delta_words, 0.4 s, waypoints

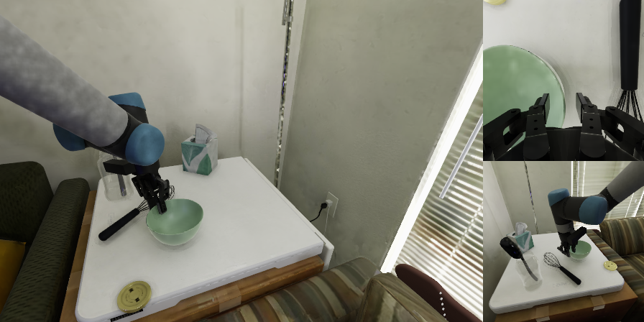R -215 418 534, 19 97 -13, -82 23 53, 34. Camera 492, 2 45 89, 100 -5 0

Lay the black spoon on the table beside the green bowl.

R left 10 up 20 away 5 tipaway 0 close 1
